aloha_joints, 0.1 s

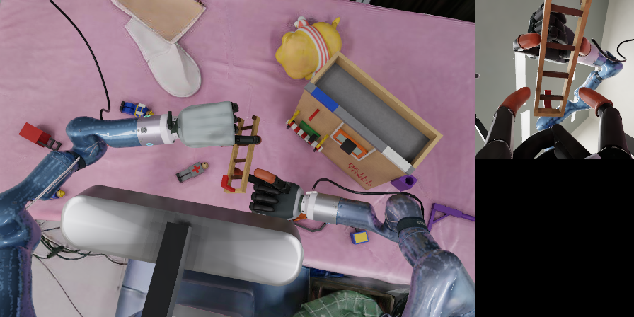R joints 57 -81 1 -60 38 -66 39, 364 -27 242, 10 74 67, 4 67 -75, 59, tips 29 92 127, 23 141 141, 4 69 73, -14 77 67, -32 79 67. L joints -49 -102 -58 -43 -6 -68 135, 423 -6 255, 13 -61 -79, 9 -78 62, 45, tips -17 90 124, -3 129 151, 7 71 81, 25 77 72, 45 80 77. Camera 228 -36 1111, 18 4 -98, 20 -98 0
[-0.854, -1.779, -1.011, -0.748, -0.102, -1.189, 2.350, 0.45, -0.017, 0.090, 0.124, -0.003, 0.129, 0.151, 0.007, 0.071, 0.081, 0.025, 0.077, 0.072, 0.045, 0.080, 0.077, 0.995, -1.421, 0.014, -1.039, 0.655, -1.146, 0.673, 0.56, 0.029, 0.092, 0.127, 0.023, 0.141, 0.141, 0.004, 0.069, 0.073, -0.014, 0.077, 0.067, -0.032, 0.079, 0.067]

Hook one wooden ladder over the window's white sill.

[-0.854, -1.779, -1.011, -0.748, -0.102, -1.189, 2.350, 0.00, -0.017, 0.089, 0.124, -0.003, 0.128, 0.151, 0.007, 0.071, 0.081, 0.025, 0.077, 0.072, 0.045, 0.080, 0.077, 1.004, -1.411, 0.019, -1.058, 0.659, -1.133, 0.674, 0.55, 0.029, 0.092, 0.127, 0.023, 0.141, 0.141, 0.004, 0.069, 0.073, -0.014, 0.077, 0.067, -0.032, 0.079, 0.067]
